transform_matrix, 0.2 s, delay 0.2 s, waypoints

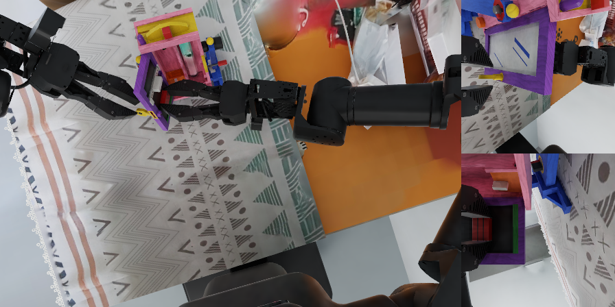R 420 34 141, 38 92 -14, -87 40 29, 32. L 421 106 183, -56 -59 -58, -83 41 38, 26. Camera 271 -55 808, -1 -1 -100, -31 -95 1
right matrix: -0.319 -0.870 0.377 0.420 -0.009 0.400 0.916 0.034 -0.948 0.288 -0.136 0.141; gripper: 0.032
left matrix: -0.014 -0.831 -0.557 0.421 -0.694 0.409 -0.592 0.106 0.720 0.378 -0.582 0.183; gripper: 0.026

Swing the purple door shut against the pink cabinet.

right matrix: -0.319 -0.867 0.383 0.419 0.000 0.405 0.915 0.035 -0.948 0.291 -0.129 0.142; gripper: 0.000
left matrix: -0.015 -0.830 -0.558 0.414 -0.698 0.409 -0.589 0.101 0.716 0.381 -0.585 0.175; gripper: 0.027
